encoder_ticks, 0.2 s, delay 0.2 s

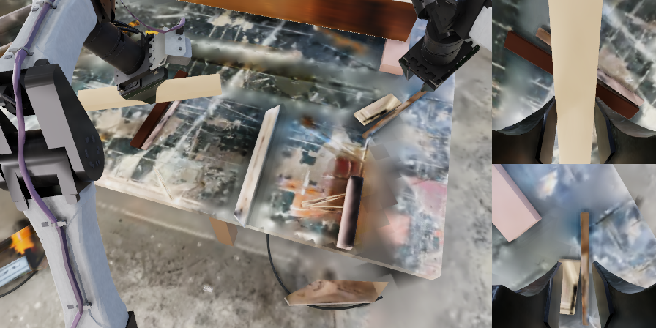R joints 19 146 140 -66 26 64, 536 -180 69, 40 -33 -86, -75 -66 -9, 33. L joints 11 136 125 -72 25 90, 488 359 75, 18 -41 -90, -98 -18 -11, 39. Camera 45 115 624, 46 7 -89, 6 -100 -4
2261,3714,3646,1294,2344,2780,33,2172,3597,3465,1228,2336,3071,39

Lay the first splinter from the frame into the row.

2261,3707,3633,1293,2333,2777,33,2172,3601,3466,1226,2336,3072,0
